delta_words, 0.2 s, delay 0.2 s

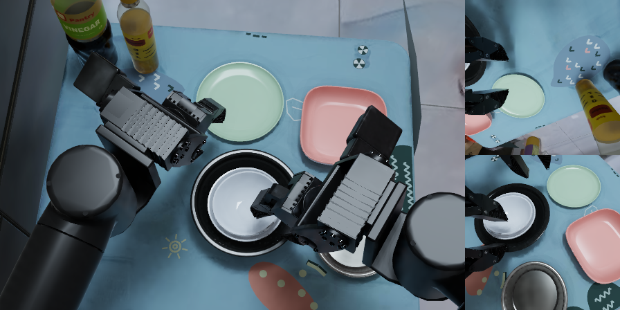R 58 855 231, -27 95 19, 79 32 -52, 12. L -39 861 363, 22 91 36, 55 -42 72, 17. Camera 924, 0 93 36, 100 0 0

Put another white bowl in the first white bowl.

R right 6 up 14 near 1 tipaway 0 open 1 L right 9 down 9 away 8 tipnear 2 ccw 2 tipright 1 close 2
